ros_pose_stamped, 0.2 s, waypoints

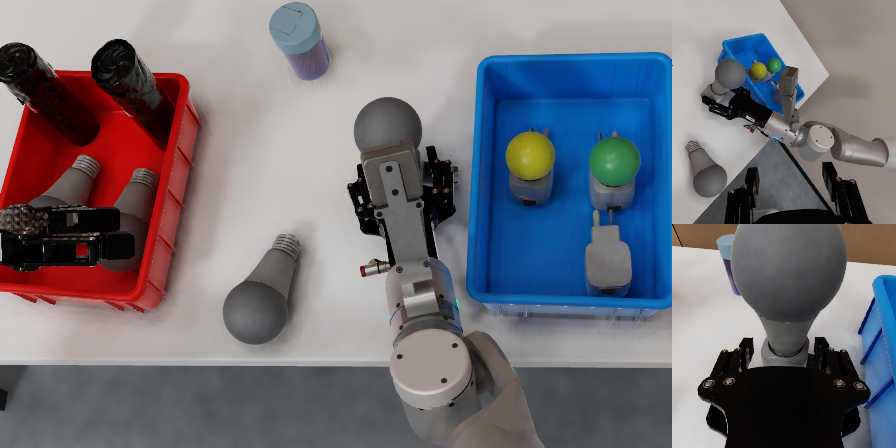R 667 -82 34, 90 19 -39, 21 -98 0, 60. L 519 86 276, 20 -85 -50, -54 -52 66, 61. Camera 290 -214 870, 35 21 -91, 4 -98 -21
right_pose: {position: {x: 0.6667, y: -0.0821, z: 0.0344}, orientation: {x: -0.828, y: -0.086, z: -0.551, w: 0.057}}
right_gripper: {position: 0.0605}
left_pose: {position: {x: 0.5190, y: 0.0865, z: 0.2760}, orientation: {x: 0.841, y: -0.202, z: 0.226, w: 0.448}}
left_gripper: {position: 0.0607}

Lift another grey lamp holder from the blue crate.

right_pose: {position: {x: 0.6585, y: -0.0820, z: 0.0389}, orientation: {x: -0.828, y: -0.087, z: -0.551, w: 0.057}}
right_gripper: {position: 0.0611}
left_pose: {position: {x: 0.5192, y: 0.0864, z: 0.2767}, orientation: {x: 0.841, y: -0.202, z: 0.225, w: 0.449}}
left_gripper: {position: 0.0599}
